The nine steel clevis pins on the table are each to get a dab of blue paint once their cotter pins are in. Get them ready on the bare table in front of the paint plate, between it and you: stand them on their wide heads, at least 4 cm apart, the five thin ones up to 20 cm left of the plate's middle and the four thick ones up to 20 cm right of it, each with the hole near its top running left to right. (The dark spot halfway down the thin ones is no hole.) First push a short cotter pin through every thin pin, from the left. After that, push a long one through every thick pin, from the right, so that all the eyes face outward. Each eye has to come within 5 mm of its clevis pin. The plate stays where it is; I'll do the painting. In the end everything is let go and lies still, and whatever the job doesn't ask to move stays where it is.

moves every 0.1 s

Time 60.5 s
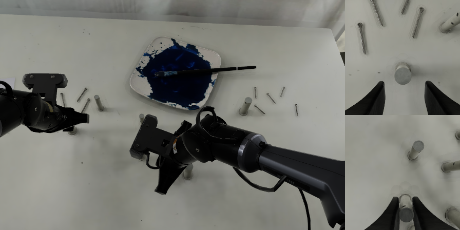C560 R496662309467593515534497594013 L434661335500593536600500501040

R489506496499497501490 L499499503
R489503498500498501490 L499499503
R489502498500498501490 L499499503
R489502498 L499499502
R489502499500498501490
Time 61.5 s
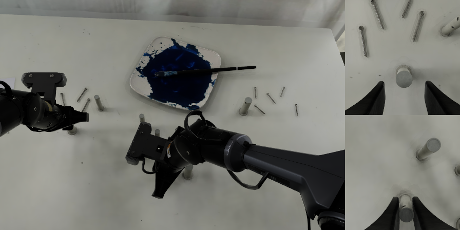C560 R494668308468594512531499595013 L434661336500593537600500501040

R493494499
R493494500
R494495500
R496496500
R498498499
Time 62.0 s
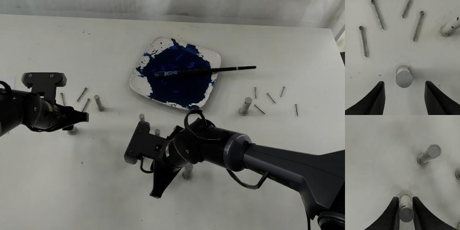C560 R493667308467594511531500595013 L434661336500593537600500501040

R499498500
R499498500
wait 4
R500501500 L500507503
R500504500 L500512505
R500505500 L500514505
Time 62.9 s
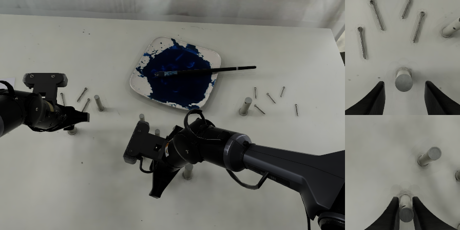C560 R492666308466593512531499595013 L434663337500593538600500501040

R500505500 L499511504
R501507499 L499510503
R502508498 L500509503
R502509498 L500510503
R503511498 L500510503
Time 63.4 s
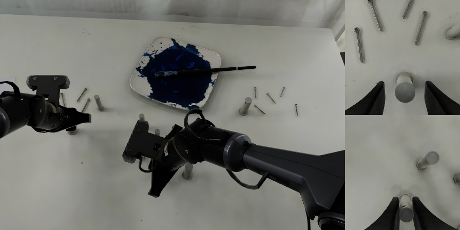C560 R491666309465593513531499595013 L433667339500593538600500501040

R504512497 L500510503
R504511497 L500508503
R504510497 L500505501
R504509497 L500502500
R504508497
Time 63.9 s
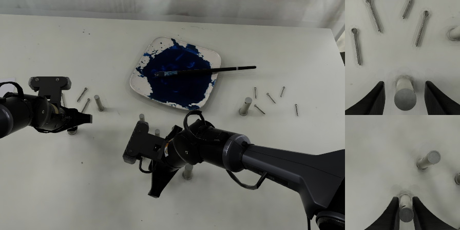C560 R491667309465593513531499595013 L433669339500593538600500501040

R504508497
R503507498
R502504499
R501502500500500499521 L500501500500500500470
R500500500500500500521 L500501500500500500470
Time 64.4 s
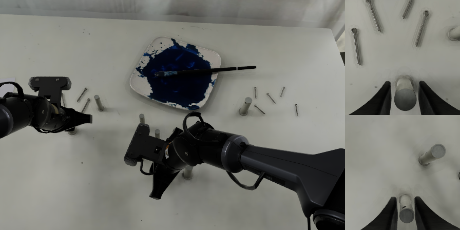C560 R492669308466593512531499595024 L433669339500593538600500501023

R500500500500500500515 L500501500500500500484
L500501500500500500492
L500501500500500500492
L500501500500500500492
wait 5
R509483497501501500507 L510483487501502500490
R518466494501502501507 L519465474503504499490
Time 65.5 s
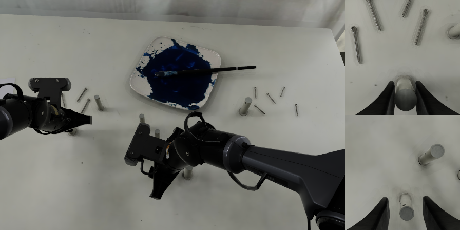C560 R493666308465593512531499595037 L434667337500593538600500500019

R527462495502506502500 L526464467503506498490
R534468499502509502500 L530469469504507498490
R538475503501511501500 L531477470503507498490
R530483503501509500500 L523483478502504499490
R528487507501510500500 L523485479502505499490
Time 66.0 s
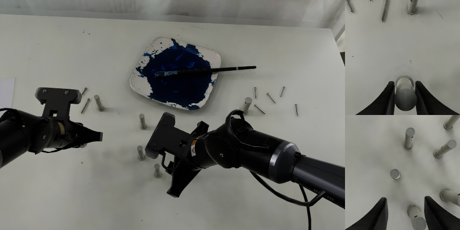C560 R503654307464591519541498591038 L445659325506591540600498491019

R530490511501512500500 L527485477503507498490
R534491514500514501500 L532485473503509498490
R528493511500511500500 L525487479502507498490
R526495511500512500500 L525488480502507498490
R527495513500513500500 L529488478501508498490
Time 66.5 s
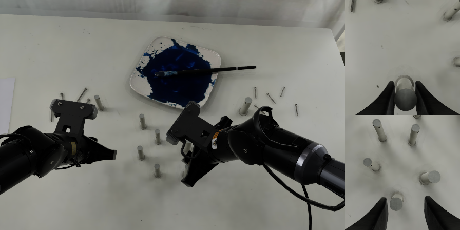C560 R513652312466590526556498583038 L456656315512591541598496480019

R531495517500515500500 L534487475501509498490
R525496514500511500500 L526489481501507499490
R525497514500511499500 L527490481501507499490
R526498516500512499500 L531490480501508499490
R529499519500515499500 L536489478501509498490
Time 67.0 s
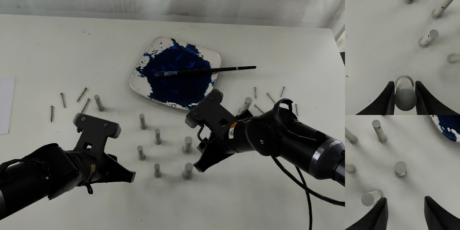C560 R523651318470590532569498572038 L468655306518591538595495468019

R524499515499512500500 L529488485501507498490
R524500516499512500500 L530490486501506499490
R525501519499513499500 L534492485500506500490
R528501523499514499500 L539493482499506500490
R522501519499511499500 L530493487500504500490
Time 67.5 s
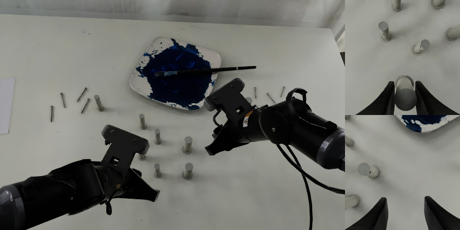C560 R532651325476591535581499558038 L482654298522591534591494459019

R522502521499511499500 L530495487500503500490
R524503525499513499500 L534497487500503501490
R528504529499515499500 L539498485500503501490
R522503523499512499500 L531496490
R522504525499511499500 L531499492501500501490
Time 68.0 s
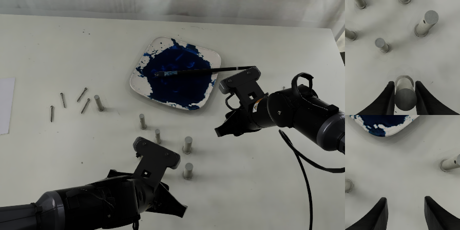C560 R541653334483591537590499544038 L495656292521592532589495455019

R524506529499512499500 L534503493501498502490
R526507532499513499500 L537505493501498502490
R522506526499511499500 L530502495
R518506523499509500500 L522503499502497500490
R515506521499507500500 L516504502502497501490
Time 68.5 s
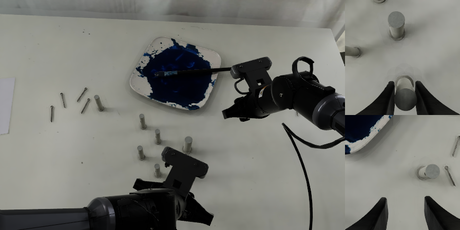C560 R548657344488592537595500531038 L506662290518593532590498456019

R514506520500506499500 L514505503502497501490
R512505517500505499500 L512503503502497500490
R510504515500504500500 L511500502
R509502513500504500500 L510498502
R509501512501504500500 L510497502502499499490
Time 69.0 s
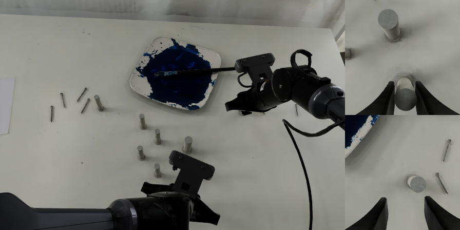C560 R551660349491593536597500526038 L509666290515593533591500459019

R508501511501503500500 L510497502
R508501511500503500500 L511497502
R508500512501503499500 L511496502501499499490
R506499509 L510494502
R505499506 L508492501
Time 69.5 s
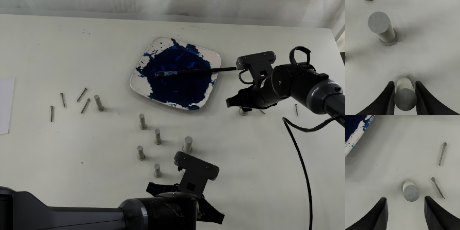C560 R552662352492593536597500524038 L511668291514593533592501460019

R505498504 L505492500
R505497504 L504492500
R505497504 L504492500
R504497504 L504491500
R504497503 L503493500
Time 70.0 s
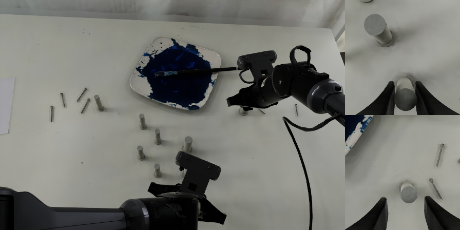C560 R553661352492593536597499523038 L512668291515593534592500460019

R502498502 L502494500
L500495500
L500496501
L500497501
hold
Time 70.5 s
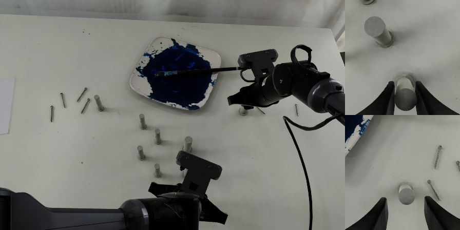C560 R554661353493593537597499523038 L513667291515593534592500460019

hold
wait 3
R500507501 L500502500
R500513503 L500504500
R500515505 L500505500
R500511505 L500506500
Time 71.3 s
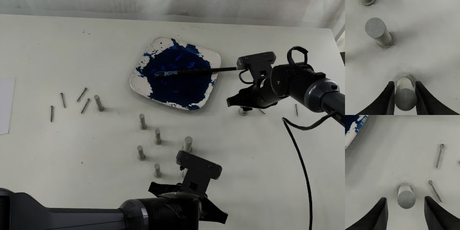C560 R554664353493593535597499522038 L513666291515593534592500461019

R499509505 L499507500
R499509504 L499508499
R499509505 L499509499
R499509505 L499510499
R498509504 L499510499
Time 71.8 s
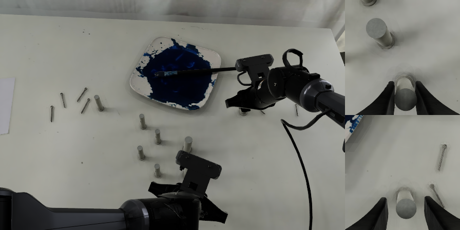C560 R554668355493593535597499522038 L513667291515593535592500461019

R498507504 L499510498
R499504503 L499509498
R499502502 L499508499
R499501502 L500507498
R499501501 L500507498
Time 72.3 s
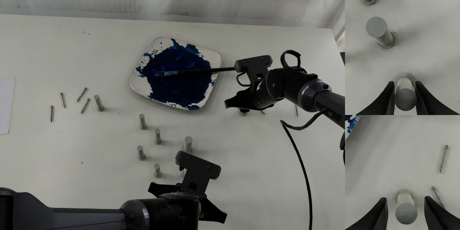C560 R554669355493593535597499522038 L512668291515593535592500461019

L500507499
L500506499
R499501500500500501471 L500504499500500500522
R499501499499500501471 L499503499500500500522
R500501499499500500484 L499503499500500500514
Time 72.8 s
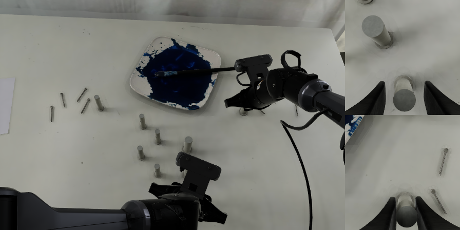C560 R553669356493593537597499523019 L513669291516592535592499461039

R500501499499500500491 L498502499
R500501499499500500491 L499501499
R500501499499500500491
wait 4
R490484488499503501490 L495482494500502499500
R480466477498505502490 L490464487500503498500
R473462470498508503490 L483455488500505496500
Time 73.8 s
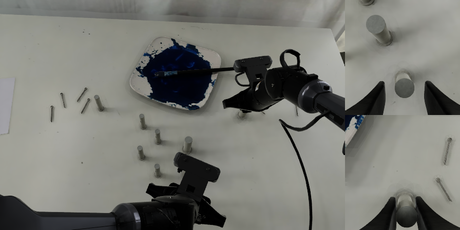C560 R550665351493594533598501518019 L512663289519592535591497458039

R469463471501508503490 L477456492500505495500
R470469473502508502490 L473461496500505495500
R480478482502505501490 L480474498500504497500
R479482484501507501490 L477479506501502497500
R473483484501509501490 L471481513501501497500
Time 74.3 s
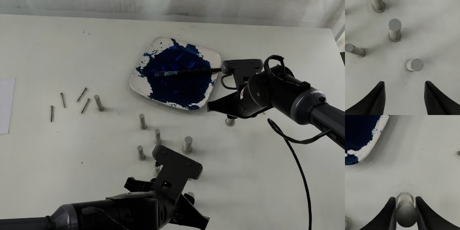C560 R541658342494595532599503510019 L504651287526590534588493452039

R467482482501512501490 L466478518502501496500
R473482489503508501490 L477483513501501496500
R475485498504509501490 L478486515502500497494
R473490503504511500490 L476487520502498497494
R469494504503514499490 L471487525503497497500
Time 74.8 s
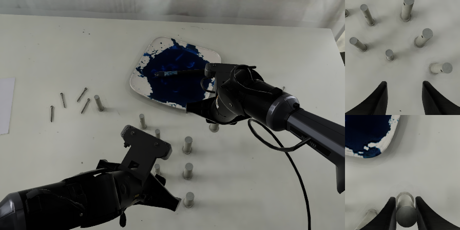C560 R528656337500595530600502492019 L490645296527589537588493453035

R475496503503510499490 L479489519502498497500
R478500506503511499490 L480492521502497497500
R477503510504512499490 L478494525502496498500
R475505513504514499490 L474494530502494498500
R480502510504510499490 L481494523502496498500
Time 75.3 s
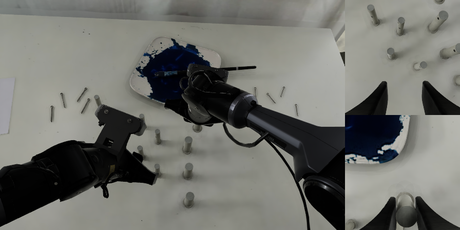C560 R519660339507595530597500477019 L481643305525588540591493458034

R483505510505509499490 L482496524501496499500
R483509511505509499490 L480498528501495500500
R481514513506510499490 L476500533501494501500
R485508510505507500490 L484499526501496500500
R491499507504503500490 L485500528501496500500
